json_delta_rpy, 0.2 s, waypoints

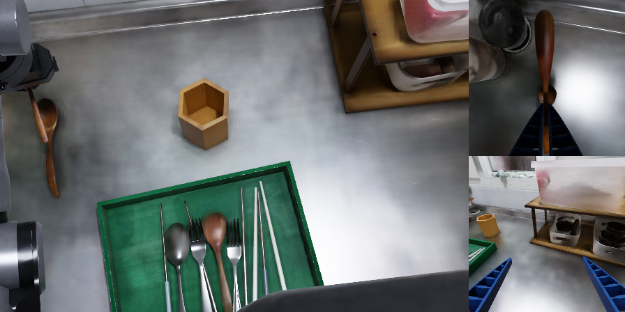R 246 -409 204, 90 37 -25, 38 -93 -1, 101. L 541 322 107, 26 15 -95, 23 -97 -9, 6. Camera 140 28 841, 31 -4 -95, -12 -99 0

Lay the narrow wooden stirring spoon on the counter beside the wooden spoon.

{"left": {"position": {"x": -55.0, "y": -38.1, "z": -64.9}, "rotation": {"roll": -7.5, "pitch": 13.1, "yaw": -6.3}, "grip": 0.00}}
